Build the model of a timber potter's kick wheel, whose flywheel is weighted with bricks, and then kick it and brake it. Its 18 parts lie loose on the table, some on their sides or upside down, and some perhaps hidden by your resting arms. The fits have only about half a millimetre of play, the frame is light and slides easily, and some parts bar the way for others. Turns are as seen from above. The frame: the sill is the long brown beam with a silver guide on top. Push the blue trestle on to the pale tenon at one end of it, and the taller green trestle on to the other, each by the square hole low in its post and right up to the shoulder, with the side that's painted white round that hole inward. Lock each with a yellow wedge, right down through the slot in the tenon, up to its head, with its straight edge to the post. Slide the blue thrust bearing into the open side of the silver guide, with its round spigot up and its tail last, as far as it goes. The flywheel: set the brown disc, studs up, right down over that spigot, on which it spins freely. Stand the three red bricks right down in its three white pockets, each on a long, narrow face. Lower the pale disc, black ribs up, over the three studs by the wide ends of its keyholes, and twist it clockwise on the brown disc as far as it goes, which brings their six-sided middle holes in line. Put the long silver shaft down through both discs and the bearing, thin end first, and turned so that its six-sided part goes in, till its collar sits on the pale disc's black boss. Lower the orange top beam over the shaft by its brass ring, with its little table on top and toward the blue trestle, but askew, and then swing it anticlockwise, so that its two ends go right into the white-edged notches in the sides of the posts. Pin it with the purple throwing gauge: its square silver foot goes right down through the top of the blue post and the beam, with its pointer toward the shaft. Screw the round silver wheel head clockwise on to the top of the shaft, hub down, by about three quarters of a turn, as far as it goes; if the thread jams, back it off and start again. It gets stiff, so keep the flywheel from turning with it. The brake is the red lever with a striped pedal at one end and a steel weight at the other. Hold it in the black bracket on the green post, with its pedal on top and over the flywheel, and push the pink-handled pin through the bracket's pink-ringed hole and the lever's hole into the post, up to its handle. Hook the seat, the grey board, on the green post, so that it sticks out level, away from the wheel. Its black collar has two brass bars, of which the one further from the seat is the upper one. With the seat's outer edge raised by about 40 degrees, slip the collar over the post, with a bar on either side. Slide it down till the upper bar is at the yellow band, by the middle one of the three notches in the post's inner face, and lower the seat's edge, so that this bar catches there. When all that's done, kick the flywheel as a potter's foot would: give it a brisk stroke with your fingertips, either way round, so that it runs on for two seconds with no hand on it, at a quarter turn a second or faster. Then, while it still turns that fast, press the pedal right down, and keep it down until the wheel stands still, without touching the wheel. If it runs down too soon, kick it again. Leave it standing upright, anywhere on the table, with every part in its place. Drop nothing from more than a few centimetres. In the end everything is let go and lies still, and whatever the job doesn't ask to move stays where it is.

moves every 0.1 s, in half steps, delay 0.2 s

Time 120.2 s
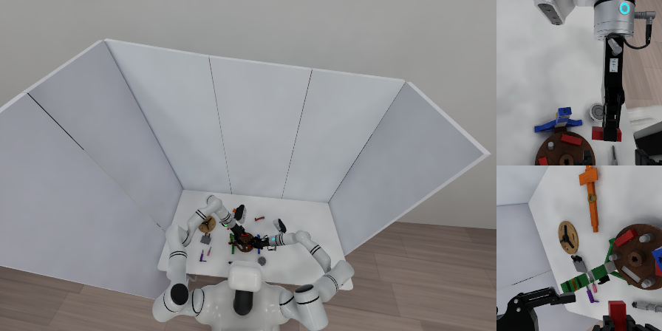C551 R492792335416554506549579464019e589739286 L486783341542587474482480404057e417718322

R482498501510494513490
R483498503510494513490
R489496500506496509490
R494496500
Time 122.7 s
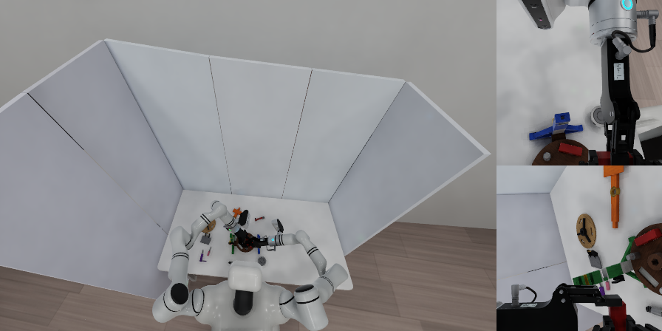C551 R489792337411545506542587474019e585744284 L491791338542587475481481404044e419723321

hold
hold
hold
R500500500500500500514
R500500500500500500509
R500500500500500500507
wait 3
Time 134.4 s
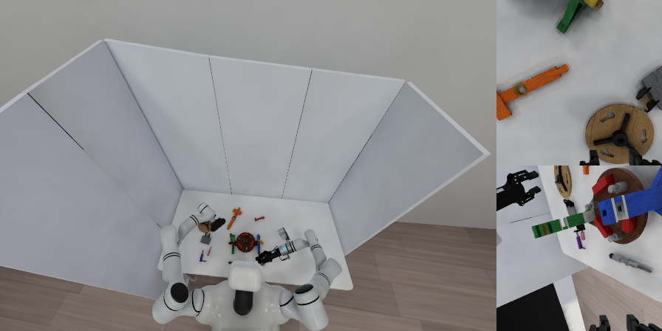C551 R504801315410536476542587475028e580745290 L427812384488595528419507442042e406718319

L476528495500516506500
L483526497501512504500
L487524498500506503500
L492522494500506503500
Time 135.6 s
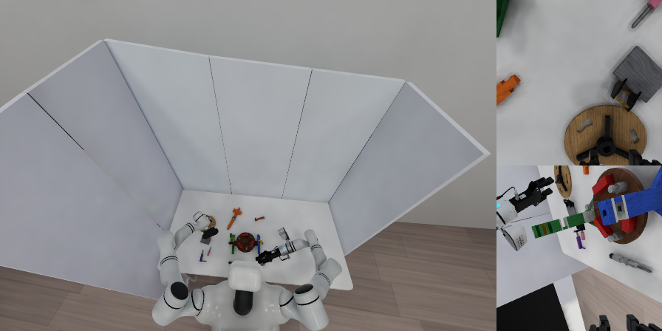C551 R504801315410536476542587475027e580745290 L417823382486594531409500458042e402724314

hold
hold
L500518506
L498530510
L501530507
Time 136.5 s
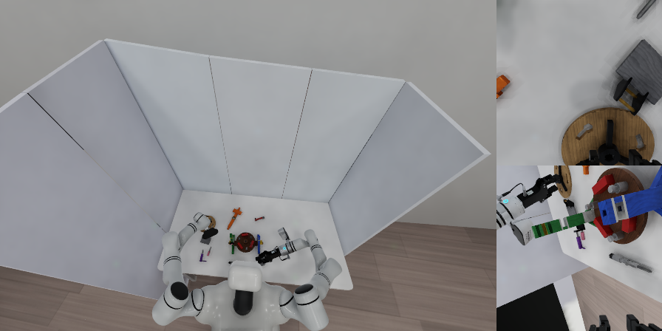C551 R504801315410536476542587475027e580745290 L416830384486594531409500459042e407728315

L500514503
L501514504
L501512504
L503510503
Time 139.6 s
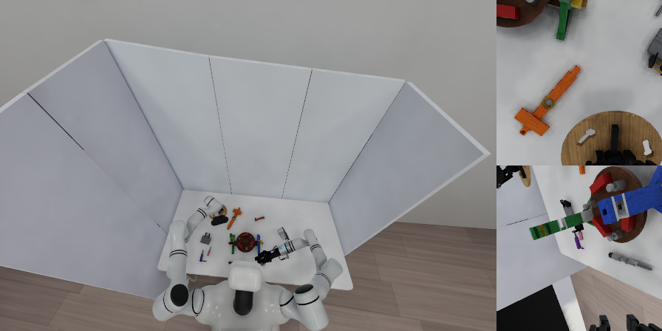C551 R503800316411539476545584470027e582744290 L441802394492595530403499476027e419713324

R511496511488510481500 L555456496500518500490
R510496513489510483500 L555458494501518499490
R508496514488510481500 L552464488501516499490
R507496518488510481500 L554466481500518500490
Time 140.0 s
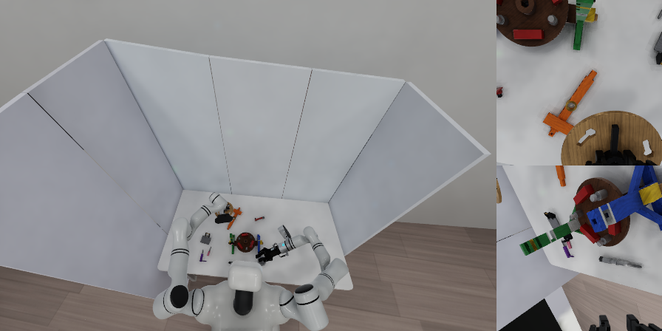C551 R505798318415548478553573457027e586740289 L454793392497595531400500490027e423708326

R505494520490510484500 L554468481500518500490
R504496521489510483500 L554474475501520499490
R503496523488512481500 L556480468503522500490
R501494524492510483500 L550484468501518501490e507506499
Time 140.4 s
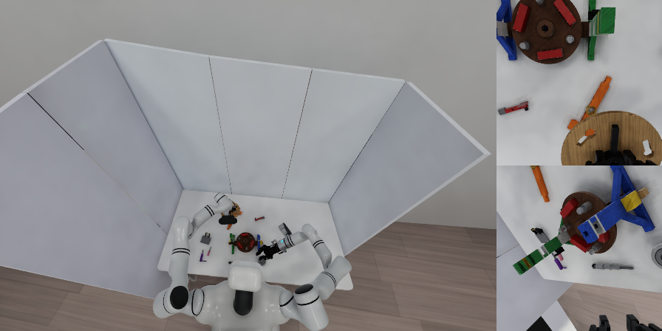C551 R506798321419555479557563447027e588736291 L464788388500595530400500502027e424706326

R501496524492510483500 L546492464501518501490e504510499
R500496528489512483500 L547504454501522499490
R498496527490512484500 L542508454501520499490
R497496528492512483500 L533514457503520500490
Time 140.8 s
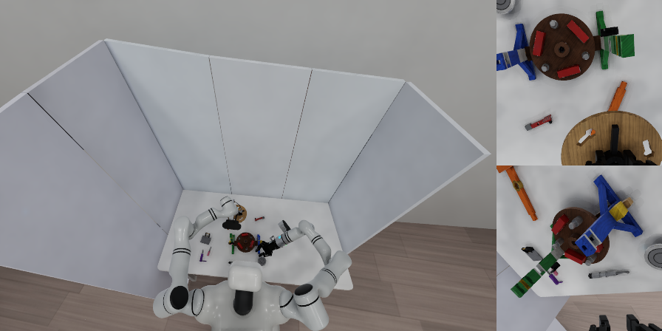C551 R505796326426564480559548435027e588731296 L476786378506595530402500519027e425707326

R497498531490512481500 L533522451503522500490
R497498531492512483500 L528524451500518500490
R495498532492512483500 L523528452501518499490
R494500534492514483500 L519536451503518500490
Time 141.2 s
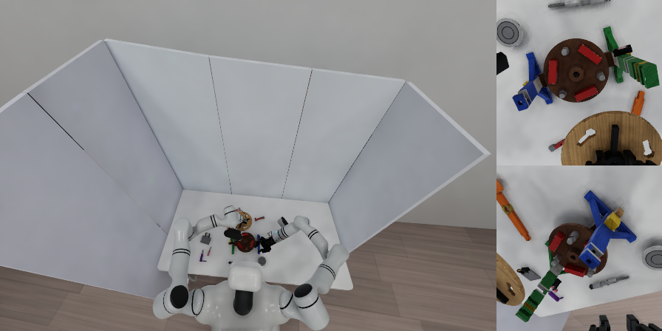C551 R504796331432571481557535426027e585727302 L483791368510595530406500533027e423711325

R493500532493514484500e477490525 L513538454503516500490
R494502531493514484500 L510540456501514499490
R491502531492514483500 L503546455501512499490
R490502530493514484500 L502544459501510499490
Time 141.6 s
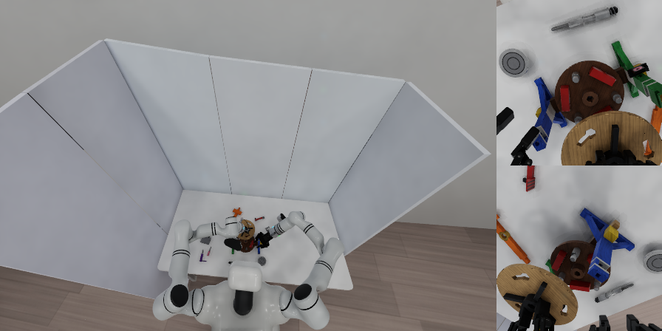C551 R503796338439578484552523418027e581724308 L486799358514594530411499545027e422716324

R488504534495516483500 L502550467
R488510539493520482500 L499560473
R488506531496512487500 L500544480e500540483
R488510528496516484500 L500516494e502520490
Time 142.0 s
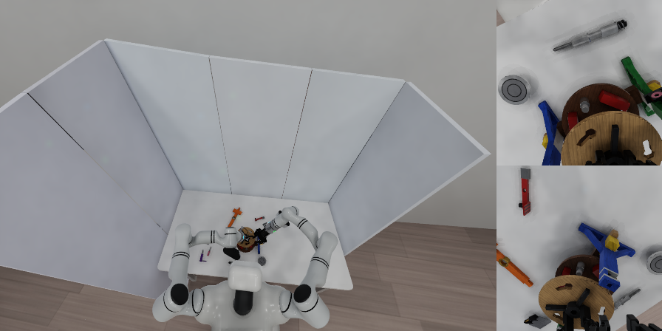C551 R501797345447584486542511410027e575721313 L486810350516594530413499549027e420722321

R490516535493524479500 L499500504
R487520538497524480500 L497498506
R491520531497522483500 L497498506
R494516520497514489500 L497498506
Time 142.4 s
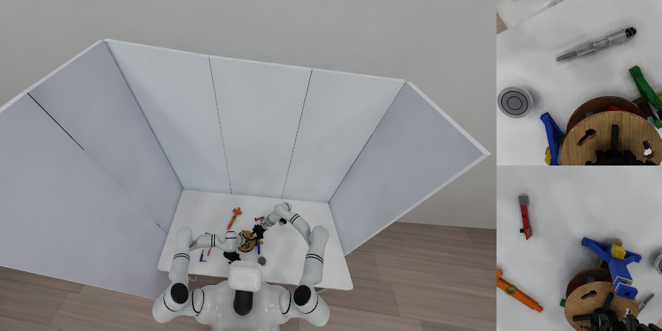C551 R499801352457590490528503404027e567718318 L487812348517594529413500549027e420726320

R494514514500510492500 L497498506
R494516508500508494500 L499498504
R496516507501506496500 L499498504
R498514507500506494500
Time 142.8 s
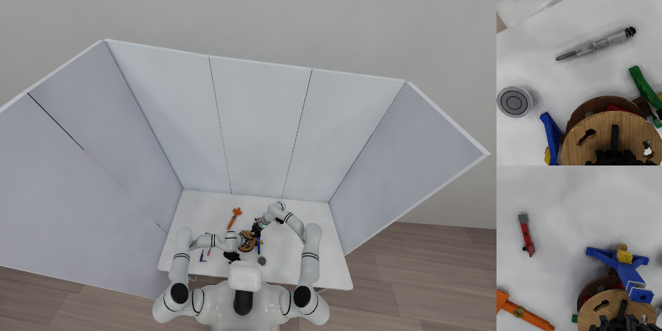C551 R498804355462592493519500402027e562717320 L486812349516594529413500549027e420726320

R497514506499506496500
R497512506500506497500
R499514504501506496500
R499508504
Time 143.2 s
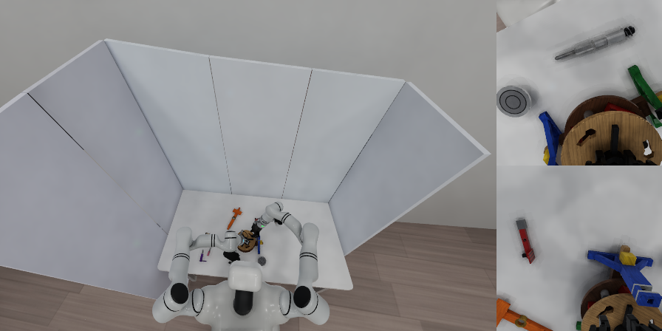C551 R498807356465593494514499401027e560718320 L486812349516594529413500549027e420726320

R499502501
hold
hold
hold
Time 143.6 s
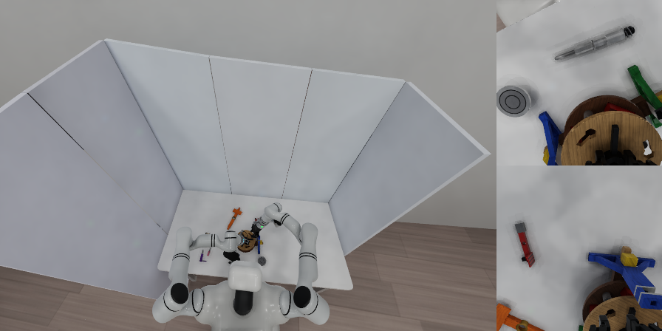C551 R498808356466594495513500401027e559718321 L486812349516594530413500549027e420726320

L500506500500496500490
L500512500501494499490
L501510496
L502508493
L503508497
L503510497
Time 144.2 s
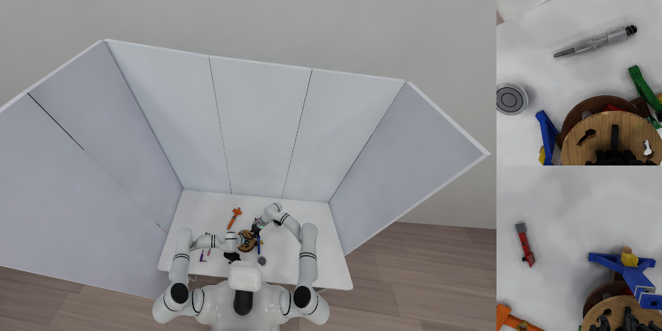C551 R498808356466594495513500401027e559718321 L486814350516594531411500546027e420727319

L501510496
L501508496
L501508496
L500506494
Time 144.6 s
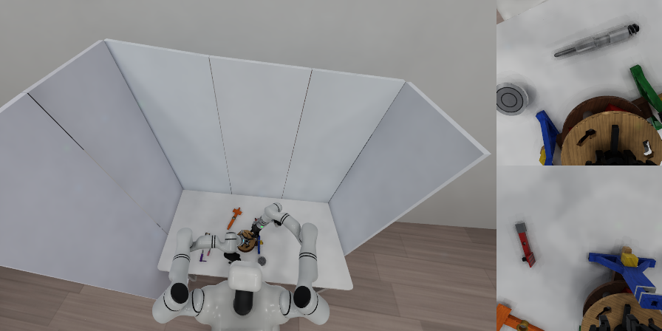C551 R498808356466594495513500401027e559718321 L486814350516594531411500546027e420727319

L500506494
L500506494
L500506494
L500506494
L500506494
L500506494
L500506494
L500506494
L500506494
L500506494
L500494494
L501482496
L501484496
L503494500
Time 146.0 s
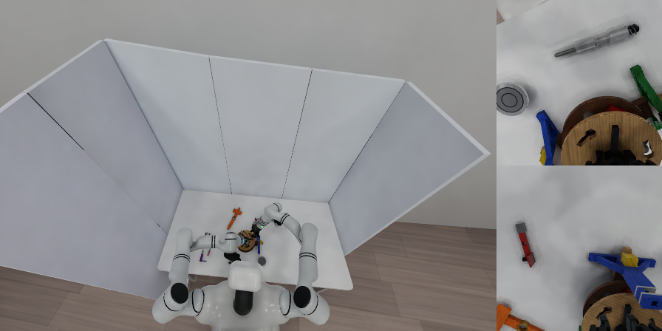C551 R498808356466594495513500401027e559718321 L486814349516594531411500546027e420727319

hold
hold
hold
hold
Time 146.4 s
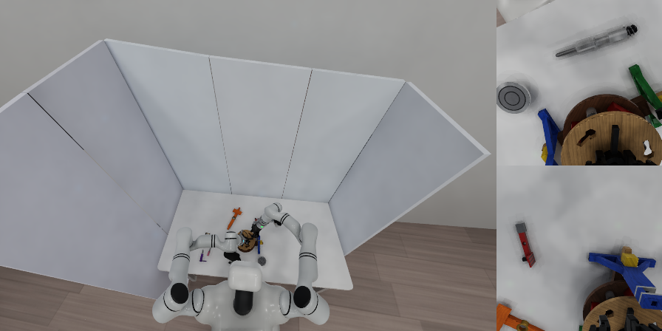C551 R498808356466594495513500401027e559718321 L486812349516594531411500546027e420726320

L500506497500504500490
L499510499503510500490
L499510499501508499490
L499508501
L499508501
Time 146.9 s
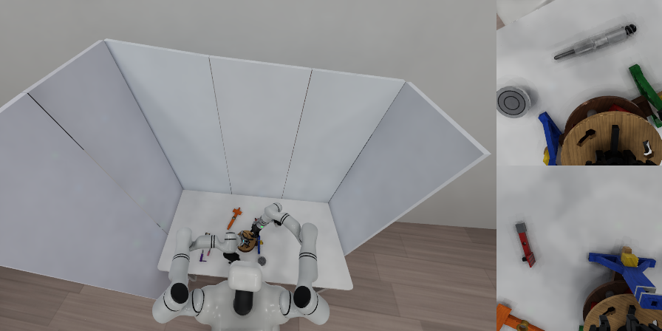C551 R498808356466594495513500401027e559718321 L486814349518594531413500550027e419727319

L497508500
L499510499
L500508497
L500508497
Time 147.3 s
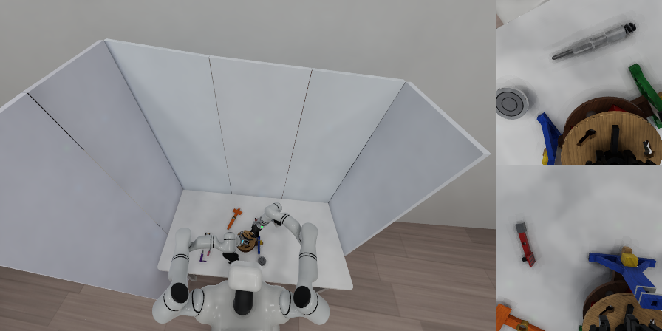C551 R498808356466594495513500401027e559718321 L486814350518593531413500550027e419727319

L496506499
L494506497
L494506497
L494506497
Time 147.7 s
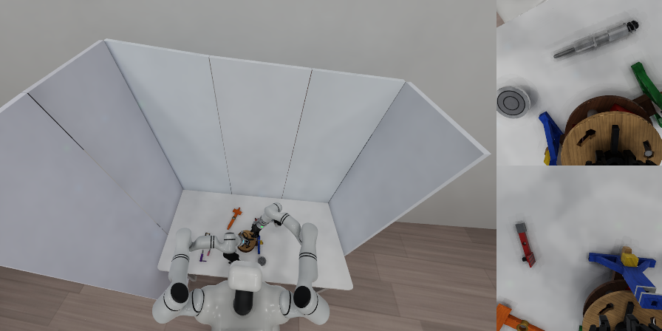C551 R498808356466594495513500401027e559718321 L487814349519593531414501550027e419727319

L494506497
L494506497
L494506497
L494506497
L494506497
L494506497
L494506497
L494494497
L496480499
L497484500
L500494503
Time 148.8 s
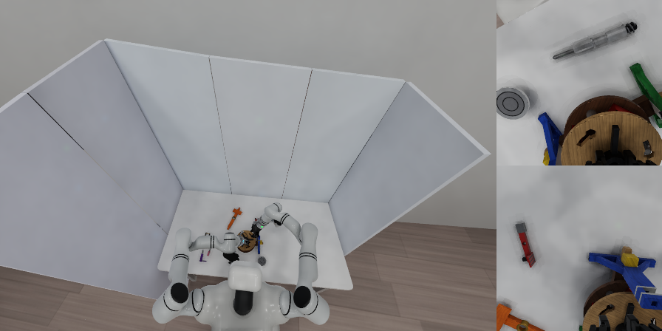C551 R498808356466594495513500401027e559718321 L486813349518594530414500550027e419727319

hold
hold
L499504499500504500490
L499506499500510500490
L497508497500512500490
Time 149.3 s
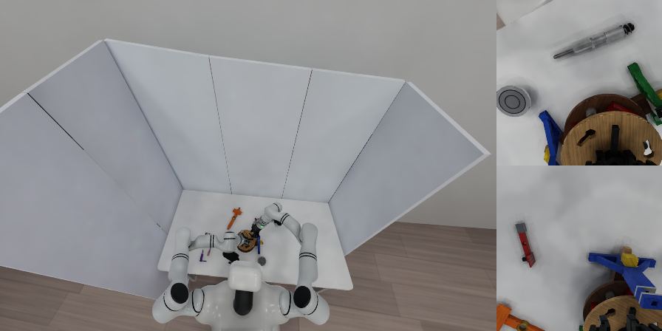C551 R498808356466594495513500401027e559718321 L486812349518593531414500551027e418726319

L497508497500510500490
L499508499
L500508500
L499510501
